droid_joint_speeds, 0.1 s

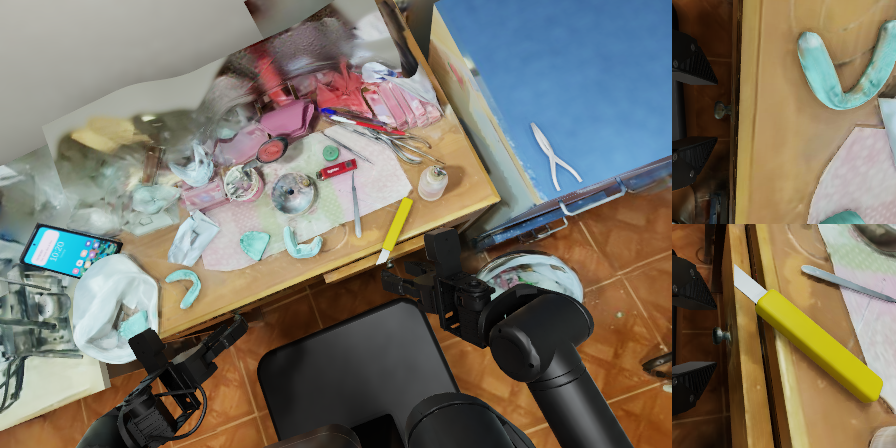R joints 53 -22 -27 -141 -66 60 -6, 212 -250 -53, 43 38 -82, 0 -91 -42, 51. L joints 36 27 5 -141 85 62 47, 232 133 -45, 34 -32 -88, 0 -94 34, 51. Camera 178 -237 769, 22 9 -97, -36 -92 -16

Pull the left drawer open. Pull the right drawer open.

[-0.04, 0.00, 0.08, 0.05, 0.08, -0.04, 0.00, 0.53, -0.04, -0.01, -0.05, 0.06, -0.07, -0.01, -0.05, 0.53]
